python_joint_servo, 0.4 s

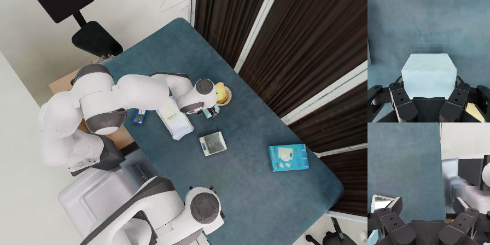R joints 0 -42 -1 -155 1 113 46, 323 -251 315, -1 2 -100, -100 3 1, 85. L joints -23 35 7 -110 -6 156 129, 648 78 63, 19 -3 -98, 10 99 -1, 66. Camera 311 -193 1189, 15 24 -96, 84 -54 0
right.servo_j([0.000, -0.728, -0.017, -2.701, 0.011, 1.965, 0.795])
right.gripper.move(0.085)
left.servo_j([-0.394, 0.615, 0.130, -1.922, -0.111, 2.723, 2.259])
left.gripper.move(0.066)

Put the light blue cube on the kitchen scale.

left.servo_j([-0.409, 0.545, 0.148, -1.940, -0.091, 2.648, 2.246])
left.gripper.move(0.026)
